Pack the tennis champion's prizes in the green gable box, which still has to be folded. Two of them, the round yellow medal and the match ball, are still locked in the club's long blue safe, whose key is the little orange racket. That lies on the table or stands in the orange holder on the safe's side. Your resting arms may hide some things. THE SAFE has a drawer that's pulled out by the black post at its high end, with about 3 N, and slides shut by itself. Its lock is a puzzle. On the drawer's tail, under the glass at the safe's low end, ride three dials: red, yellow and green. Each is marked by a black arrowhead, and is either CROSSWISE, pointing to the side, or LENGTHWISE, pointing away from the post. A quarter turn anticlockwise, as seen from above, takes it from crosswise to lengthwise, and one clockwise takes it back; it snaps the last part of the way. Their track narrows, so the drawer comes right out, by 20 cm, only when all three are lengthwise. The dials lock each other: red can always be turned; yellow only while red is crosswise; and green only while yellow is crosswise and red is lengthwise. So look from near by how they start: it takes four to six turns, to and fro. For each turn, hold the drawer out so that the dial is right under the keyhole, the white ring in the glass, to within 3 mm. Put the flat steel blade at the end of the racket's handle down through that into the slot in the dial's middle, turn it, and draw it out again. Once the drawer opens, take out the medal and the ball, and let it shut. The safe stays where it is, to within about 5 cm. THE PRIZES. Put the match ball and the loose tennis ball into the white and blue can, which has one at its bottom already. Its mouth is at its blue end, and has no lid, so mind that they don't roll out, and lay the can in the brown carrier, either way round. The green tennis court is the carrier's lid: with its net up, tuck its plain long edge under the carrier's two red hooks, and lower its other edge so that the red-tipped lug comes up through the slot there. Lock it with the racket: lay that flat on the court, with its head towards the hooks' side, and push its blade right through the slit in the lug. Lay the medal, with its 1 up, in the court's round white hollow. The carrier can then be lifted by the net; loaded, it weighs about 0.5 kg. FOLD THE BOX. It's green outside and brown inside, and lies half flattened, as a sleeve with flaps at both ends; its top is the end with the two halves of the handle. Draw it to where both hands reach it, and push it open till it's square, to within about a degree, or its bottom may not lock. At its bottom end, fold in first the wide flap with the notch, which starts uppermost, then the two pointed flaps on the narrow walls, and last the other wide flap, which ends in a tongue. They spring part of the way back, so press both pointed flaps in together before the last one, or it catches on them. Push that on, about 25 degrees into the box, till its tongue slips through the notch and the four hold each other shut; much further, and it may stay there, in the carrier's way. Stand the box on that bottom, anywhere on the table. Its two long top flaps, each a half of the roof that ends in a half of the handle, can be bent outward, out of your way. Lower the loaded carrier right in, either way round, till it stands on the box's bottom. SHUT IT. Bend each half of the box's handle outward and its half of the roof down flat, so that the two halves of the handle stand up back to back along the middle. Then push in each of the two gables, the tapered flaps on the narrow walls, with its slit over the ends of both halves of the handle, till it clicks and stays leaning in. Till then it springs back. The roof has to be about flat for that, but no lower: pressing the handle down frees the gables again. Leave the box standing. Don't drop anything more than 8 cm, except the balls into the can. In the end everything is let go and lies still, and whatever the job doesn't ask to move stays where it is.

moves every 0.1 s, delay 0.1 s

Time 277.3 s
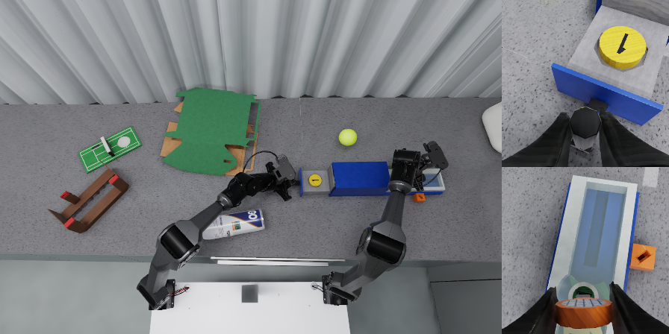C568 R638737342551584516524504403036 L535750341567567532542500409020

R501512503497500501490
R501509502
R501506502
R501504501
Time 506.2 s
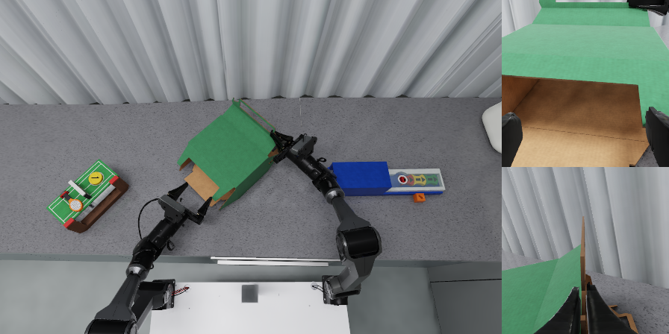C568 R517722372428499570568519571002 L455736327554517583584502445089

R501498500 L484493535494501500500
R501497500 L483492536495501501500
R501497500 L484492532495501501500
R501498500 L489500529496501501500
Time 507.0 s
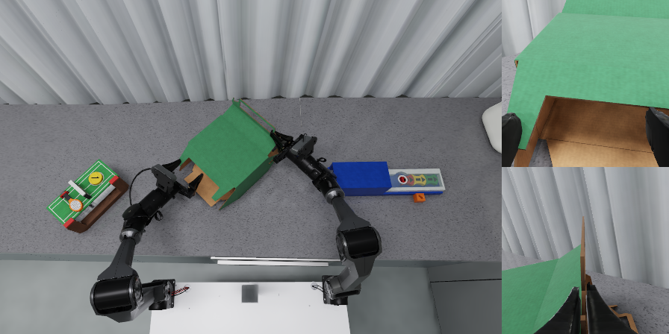C568 R517722372428499570568519571002 L447738347556528578581500442089

R501497500 L514520513502500499500
R501498500 L518516515
R501498500 L520512516
R501497500 L521505517
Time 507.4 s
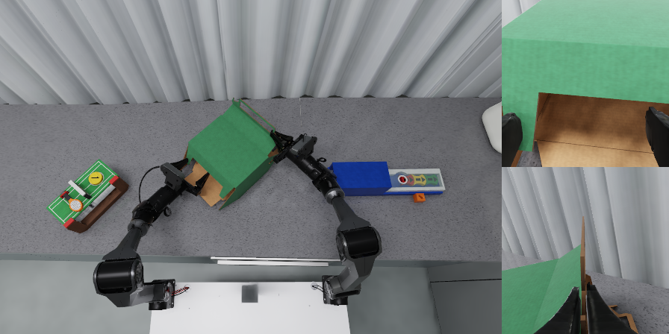C568 R517722372428499570568519571002 L452746351557528577580501441089

R501497500 L520499519
R501498500 L519494518502499499500
R501498499 L519491517
R501498499 L513490511
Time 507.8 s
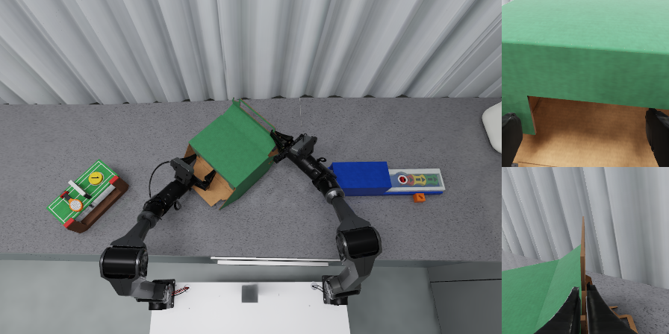C568 R517722372428499570568518571002 L459749357557528577580500441089

R501498499 L507490506
L492490492
L479489481
L477488478
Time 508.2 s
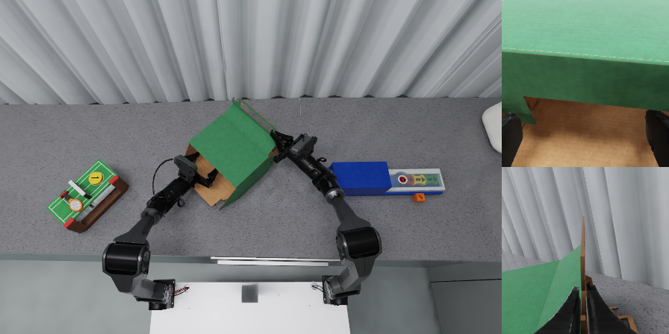C568 R517722372428499570568518571002 L459749358557529577581500441089

L474486476502500499500
L472486474
L475487477
L473491492500500501500
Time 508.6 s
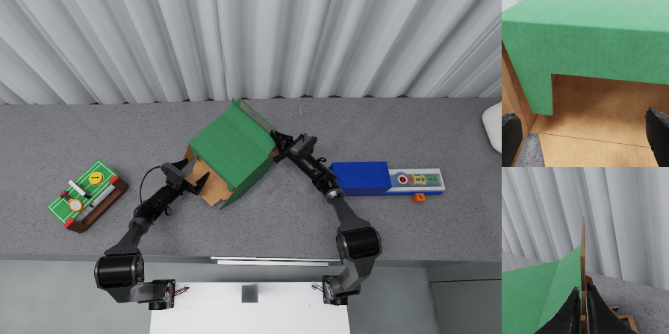C568 R517721372428499570568518571002 L450748351556529578581500441089

L470494507498501502500
L472494513
L481505515499501501500
L491516514499501501500
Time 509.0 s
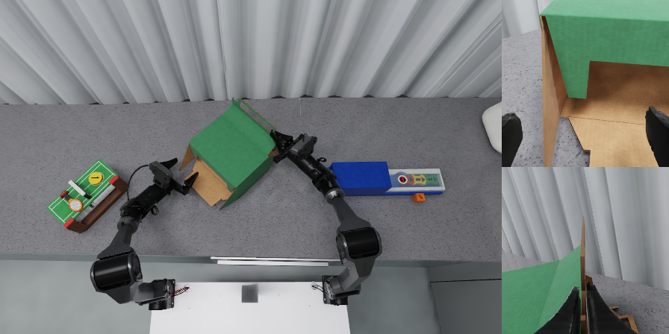C568 R517721372428499570568518571002 L440748352557532576580501440089

L504519506
L514516497501500501500
L522507488
L526502482501499499500
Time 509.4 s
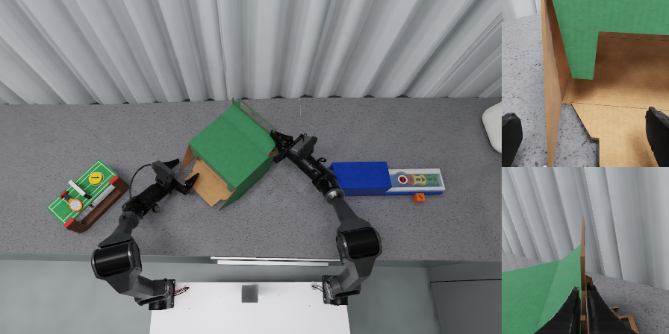C568 R517721372428499570568518571002 L442755353558534574578500438089

L530498485
L530493490
L522493495501499500500
L518493498
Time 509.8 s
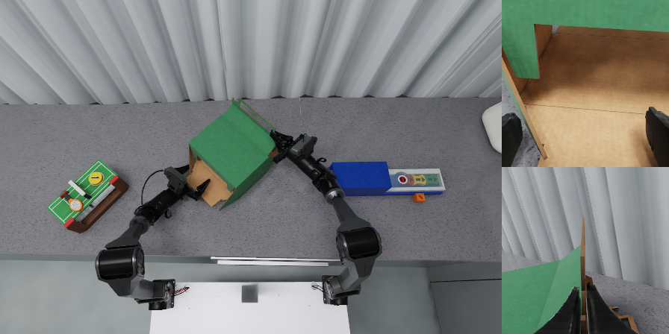C568 R517721372428499570568518571002 L452757349559535573578499438090

L517493499
L517492500
L514491500
L513490501503500500500
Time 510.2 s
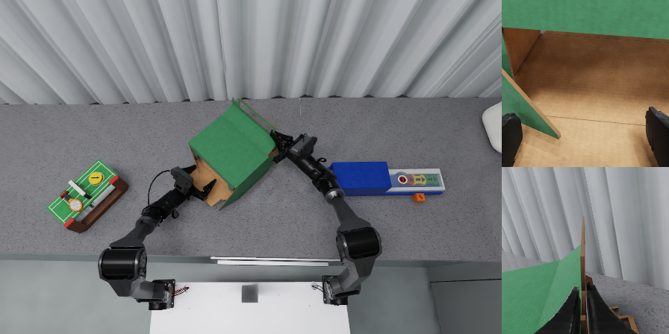C568 R517721372428499570568518571002 L457757349558536573579499438090

L512490503503500500500
L511489504504501500500
L511489504504501499500
L511490504503501499500
